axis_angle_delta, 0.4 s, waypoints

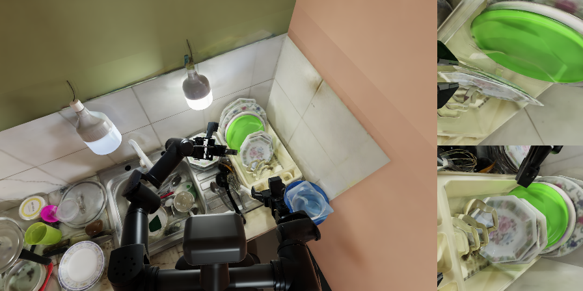R 357 -229 159, 80 12 -58, 16 -99 1, 107. L 538 -102 130, 17 -77 -62, -46 -62 64, 21. Camera 15 -22 1194, 47 -1 -88, -5 -100 -2

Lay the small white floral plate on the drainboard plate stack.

left position: -0.1 -0.2 -1.2; rotation: 0.59 0.74 0.31 0.2; gripper: 2.2
